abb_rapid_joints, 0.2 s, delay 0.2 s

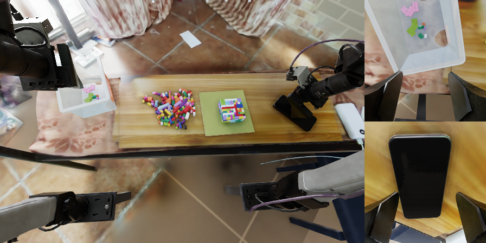R joints -30 107 72 -49 -12 -72, 302 -481 38, 20 12 -97, 67 -74 4, 87. L joints 0 83 74 -51 -2 -3, 333 310 181, 52 3 -85, 6 -100 0, 70. Camera 55 2 557, 37 -4 -93, -6 -100 3
T_ROB_R: MoveAbsJ [-29.7,106.5,71.7,-48.7,-11.6,-71.8], vmax, fine, tool0;
T_ROB_R: g_MoveTo 86.9;
T_ROB_L: MoveAbsJ [-0.4,82.8,74.4,-50.6,-2.0,-3.4], vmax, fine, tool0;
T_ROB_L: g_MoveTo 69.6;

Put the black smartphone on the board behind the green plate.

T_ROB_R: MoveAbsJ [-29.7,106.6,71.6,-48.7,-11.7,-71.8], vmax, fine, tool0;
T_ROB_R: g_MoveTo 87.0;
T_ROB_L: MoveAbsJ [-0.2,83.0,74.3,-49.7,-1.8,-3.2], vmax, fine, tool0;
T_ROB_L: g_MoveTo 69.8;
